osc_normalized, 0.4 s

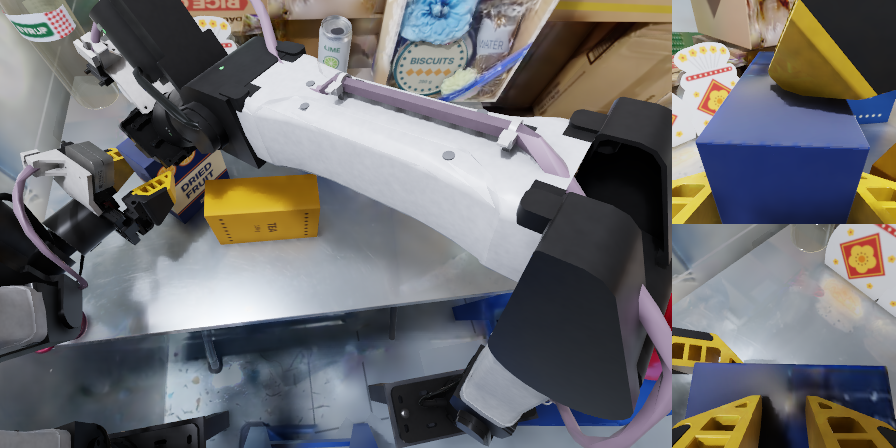R 379 132 180, 50 51 -70, 72 -69 1, 21. L 355 162 128, 74 -67 -8, -67 -74 -1, 49. Camera 59 -8 551, 40 -15 -91, -16 -98 9

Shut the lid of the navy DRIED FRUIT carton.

[0.003, 0.003, 0.190, 0.002, -0.002, -0.001, 0.55, 0.000, 0.000, 0.000, 0.000, 0.000, 0.000, 0.16]
